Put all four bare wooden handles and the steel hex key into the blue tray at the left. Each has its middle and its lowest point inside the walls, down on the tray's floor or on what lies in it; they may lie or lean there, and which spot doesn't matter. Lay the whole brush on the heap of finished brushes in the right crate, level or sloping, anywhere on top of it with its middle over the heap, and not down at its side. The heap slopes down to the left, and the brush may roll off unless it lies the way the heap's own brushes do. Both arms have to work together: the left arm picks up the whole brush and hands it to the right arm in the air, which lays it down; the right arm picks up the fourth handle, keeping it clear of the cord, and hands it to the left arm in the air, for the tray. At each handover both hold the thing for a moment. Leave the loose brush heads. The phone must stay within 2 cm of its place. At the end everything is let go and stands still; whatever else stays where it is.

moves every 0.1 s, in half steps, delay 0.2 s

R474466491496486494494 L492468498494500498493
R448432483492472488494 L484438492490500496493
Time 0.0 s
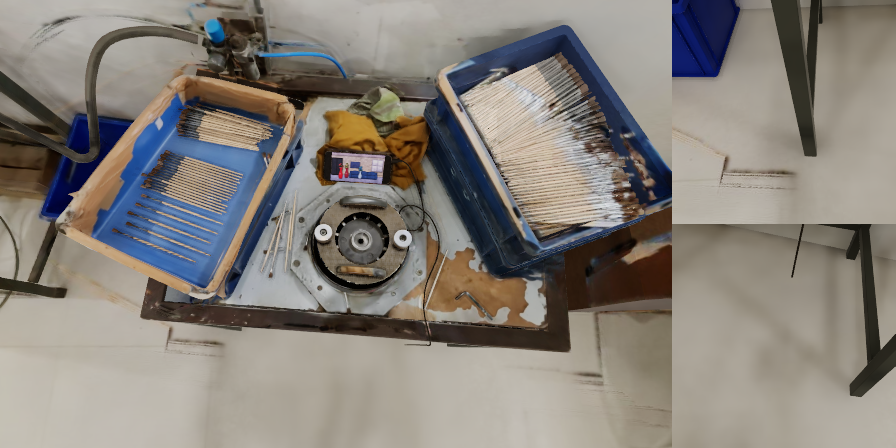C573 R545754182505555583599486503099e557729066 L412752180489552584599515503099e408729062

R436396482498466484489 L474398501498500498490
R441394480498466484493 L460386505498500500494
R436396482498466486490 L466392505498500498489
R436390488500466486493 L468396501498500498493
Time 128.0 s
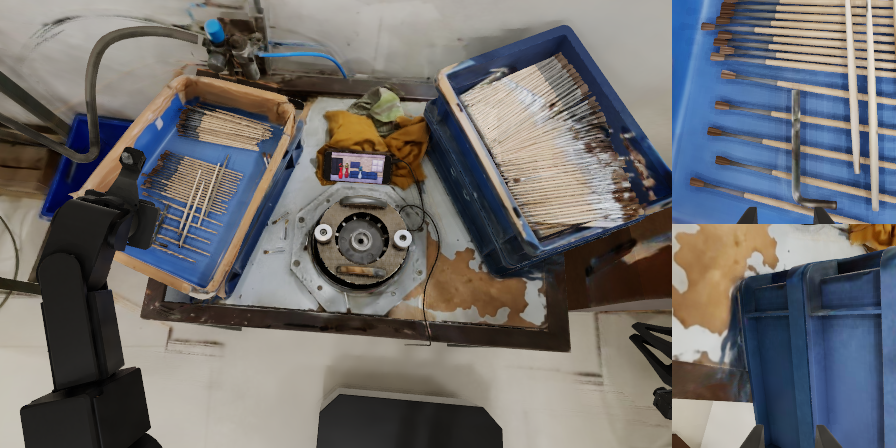C573 R615659257457571556483433572020e698634190 L419664302488590541595522480021e435628206

L500496500
L500496500
L500494502
L500494502
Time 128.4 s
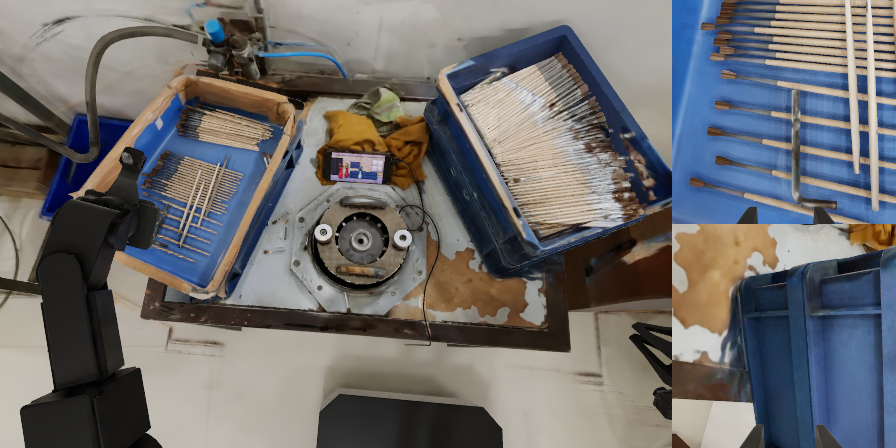C573 R615659257457571556483433572020e698634190 L420664302488590541595522480021e435628206

L500496500
L500496500
L500494500
L500494500
L500494500
L500496500
L500494500
done
